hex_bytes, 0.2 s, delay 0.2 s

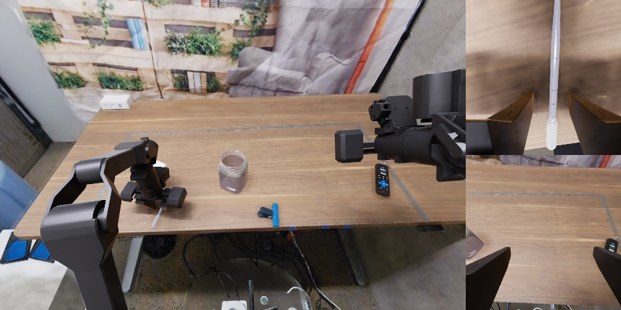R 283 337 360, -5 65 76, 100 -1 7, 86. L -245 613 364, 1 100 -3, 99 -1 -16, 33. Camera 626, -1 72 70, 100 2 0

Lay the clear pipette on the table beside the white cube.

8008008008008008000008008037F680981B7FFFFF
